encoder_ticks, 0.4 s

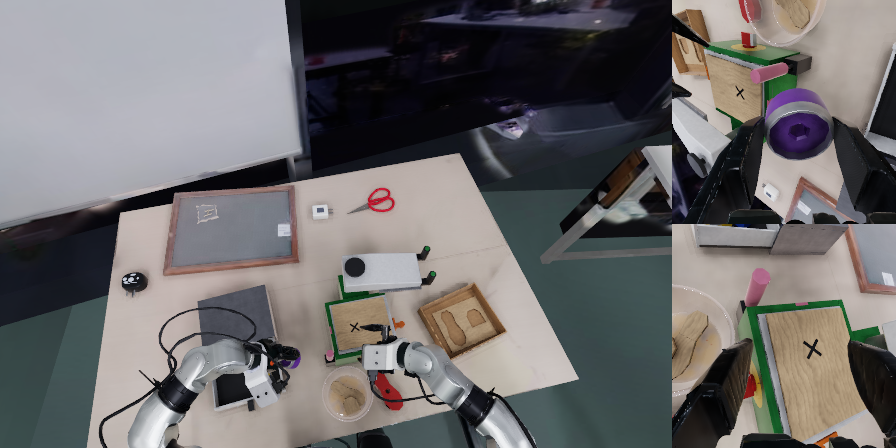R joints -57 -78 51 -27 43 20 35, 284 -67 160, 32 69 -65, 91 -4 41, 65. L joints -56 81 -39 -15 -10 -35 -70, 243 98 182, 14 -54 -83, -26 79 -55, 44. Camera 73 -4 1067, 50 1 -87, 3 -100 1
1403,1163,2633,1739,2537,2280,2442,65,1406,2970,1600,1876,1929,1648,1248,44

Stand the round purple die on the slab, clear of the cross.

1474,1151,2634,1737,2194,1958,2369,66,1401,2873,1623,1854,1965,1591,1340,30
